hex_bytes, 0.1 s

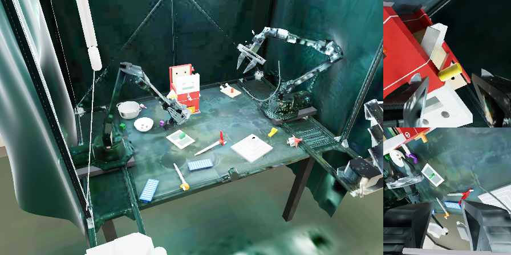R 254 644 1292, -53 80 -28, 85 50 -18, 33. L -88 803 1232, -21 19 96, -85 -52 -8, 54. Camera 936, 0 62 78, 100 0 0

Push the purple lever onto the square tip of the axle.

80080080080080080067180A80C7F482E81872400F
